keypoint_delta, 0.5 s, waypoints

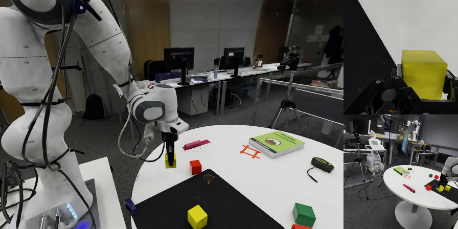R -18 483 624, 0 100 -1, -3 1 100, 50. Camera 584, -1 38 93, 100 3 0

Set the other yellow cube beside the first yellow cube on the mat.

R637506334511501547487499460
